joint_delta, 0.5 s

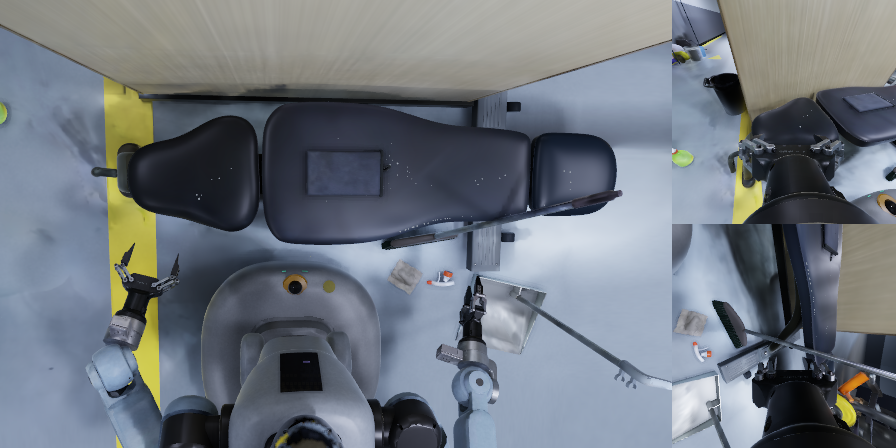R joints -142 62 62 124 -41 -6 -2, 178 -484 25, 71 -22 -66, 65 -14 75, 55. L joints 108 -79 -73 -136 -16 34 42, 296 334 122, 78 -21 -59, -25 -97 1, 104. Camera 511 45 1506, -11 -10 -99, 1 -99 10

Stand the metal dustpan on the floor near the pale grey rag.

R424460526291250565743499
